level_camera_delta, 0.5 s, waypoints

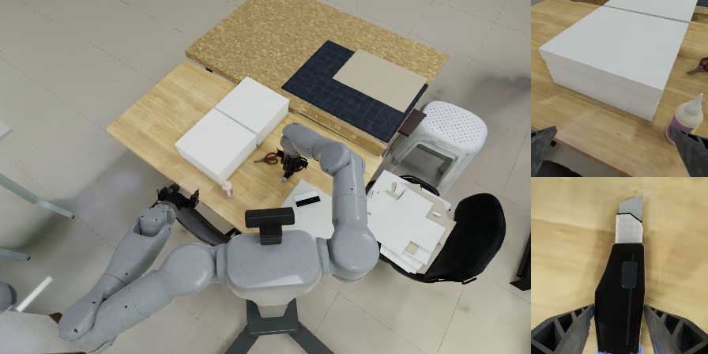R 97 1252 697, 0 100 0, -89 0 46, 35. L -315 1089 520, 17 58 80, 98 -1 -21, 83. Camera 1267, -1 89 47, 100 2 0

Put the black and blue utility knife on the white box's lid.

R506434491500506500465
